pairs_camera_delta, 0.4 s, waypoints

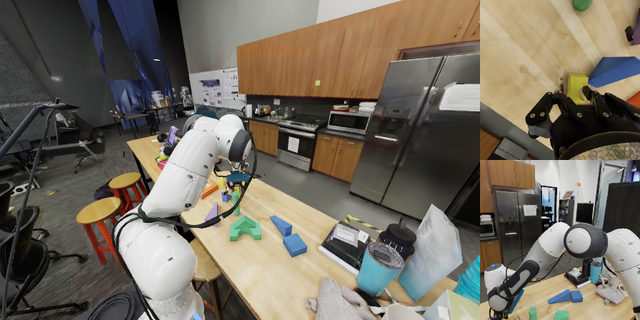R -14 214 1074, 5 90 43, -100 5 1, 51. Camera 688, -5 -90 -44

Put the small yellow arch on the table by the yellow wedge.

position x=+0 y=+2 z=+7 rotation rx=+0.6 ry=+0.0 rz=+0.0 grip=-40
